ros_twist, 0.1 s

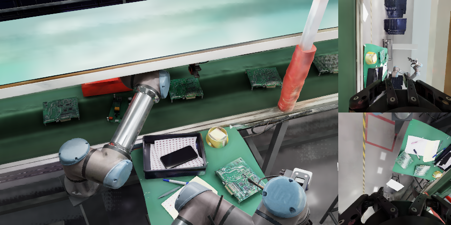R 368 -366 416, 48 3 -88, -1 100 2, 88. L 627 403 231, -36 -93 -9, -1 -9 100, 38. Camera -145 -543 1292, 37 56 -74, 84 -55 0

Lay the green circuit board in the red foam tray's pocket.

right_twist: {linear: {x: 0.000, y: 0.000, z: 0.000}, angular: {x: 0.00, y: 0.00, z: 0.00}}
right_gripper: {position: 0.088}
left_twist: {linear: {x: -0.018, y: 0.052, z: -0.004}, angular: {x: 0.01, y: -0.01, z: 0.04}}
left_gripper: {position: 0.038}
